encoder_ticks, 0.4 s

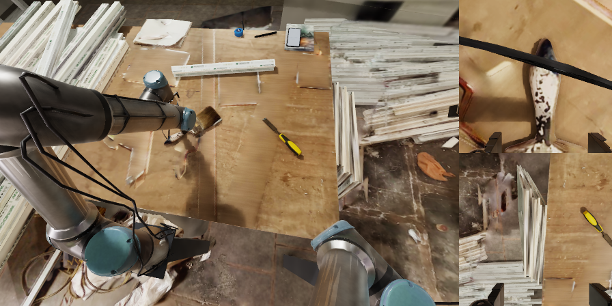R joints 46 -127 111 -95 -71 -41, 371 -403 517, 47 0 -88, 0 100 0, 87. L joints 80 -63 117 -144 -90 36, 541 390 66, 1 0 -100, 71 70 1, 87. Camera 73 8 859, 41 14 -90, 16 -98 -8
2568,603,3313,969,1243,1583,87,2958,1333,3376,408,1024,2454,87

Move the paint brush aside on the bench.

2568,603,3313,969,1243,1583,87,2962,1343,3376,402,1020,2461,87
